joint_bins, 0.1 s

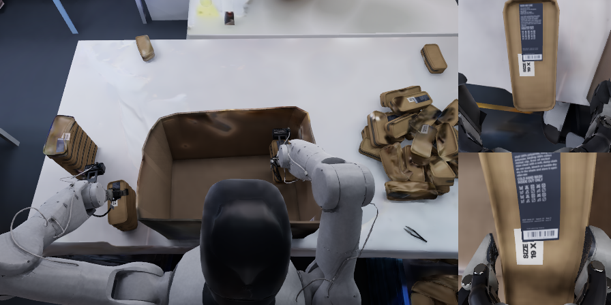R joints 55 -91 -85 -101 90 6 15, 487 -205 225, 35 1 -94, 3 -100 1, 86. L joints -85 -32 114 -114 -38 13 -23, 354 478 217, 34 6 -94, 19 -98 0, 119. Camera -15 12 1351, 44 0 -90, -1 -100 0

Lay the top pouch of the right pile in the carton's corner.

113 128 127 135 128 127 120 128 128 128 128 128 128 128 128 254
